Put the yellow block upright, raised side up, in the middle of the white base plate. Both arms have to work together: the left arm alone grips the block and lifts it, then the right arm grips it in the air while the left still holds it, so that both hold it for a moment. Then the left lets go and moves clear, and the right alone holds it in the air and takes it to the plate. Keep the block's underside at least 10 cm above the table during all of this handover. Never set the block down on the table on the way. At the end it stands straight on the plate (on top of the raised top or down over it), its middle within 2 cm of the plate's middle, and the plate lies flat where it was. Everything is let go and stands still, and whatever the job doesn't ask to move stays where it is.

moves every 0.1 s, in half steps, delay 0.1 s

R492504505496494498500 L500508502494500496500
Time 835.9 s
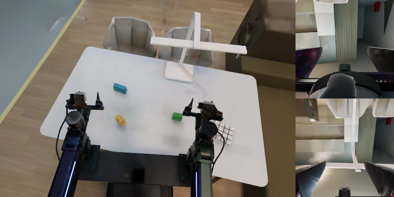C560 R569679347516507598401499516084 L432682361503507600400498504085

R485506509494490496500 L502516504487498493500
R465510517487476493500 L504534506473496486500
R454512523485468491500 L505548508461494483500
R436518529479456489500 L509564507448490478500
R432522531479452485500 L513570507444488474500
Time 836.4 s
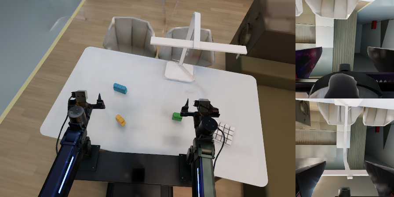C560 R563684350502518598400503502084 L433690362503527596400507501085

R426522531479446485500 L516574505442486474500
R426524529481446487500 L518574503442484474500
R426526529483444489500 L522576502442480476500
R426530529483444489500 L526576500442478478500
R426532529485442491500 L528578498442476480500
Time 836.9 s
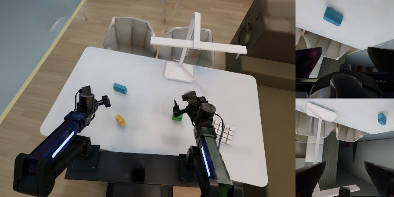C560 R548692358467539586408507461084 L438708363503569573404523482085

R428536529487442493500 L530578498442474480500
R428542529492440497500 L536582495442474480500
R428544529494440498500 L540584493443474482500
R428548527496442500500 L541586489443472486500
R426552525496442502500 L541586487443470486500
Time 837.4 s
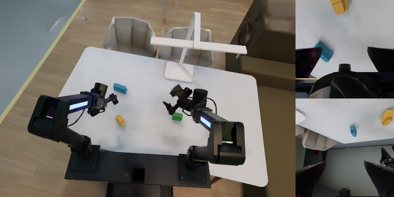C560 R531705368434551555437503422084 L447730363505595530415520451085

R429556521496446506500 L539582485447472488500
R433554517499450508500 L539580483449472490500
R445546510499458508500 L533566484457478493500
R452538507501464508500 L527556482464482495500
R466528500498476506500 L517538483474488498500
